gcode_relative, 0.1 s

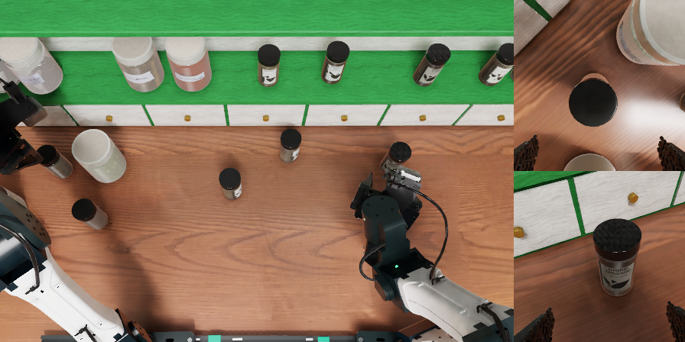R 312 -227 99, 85 -28 -43, -32 -95 -1, 71. L 367 476 151, 19 -21 -96, -69 -72 2, 73. Camera 31 32 906, 36 0 -93, 0 -100 0

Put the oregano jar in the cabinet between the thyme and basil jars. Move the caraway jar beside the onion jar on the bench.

T1 G91 G1 X2.3 Y-0.9 Z-2.6 A0.0 B0.4 C0.0 S72.4
T2 G91 G1 X-0.2 Y-0.7 Z-2.8 A0.0 B0.1 C0.0 S72.1
